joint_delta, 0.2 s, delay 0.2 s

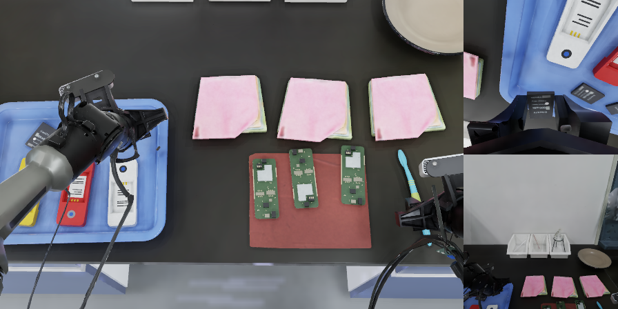R joints -12 69 -24 16 24 -34, 240 -322 69, 47 1 -88, -14 99 -7, 56. L joints -23 98 -58 18 34 -57, 362 185 81, 43 3 -90, -33 94 -13, 33. Camera 5 -2 854, 38 1 -93, 0 -100 -1

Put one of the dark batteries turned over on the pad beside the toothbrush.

R540404457613541593501 L495395475260530572467
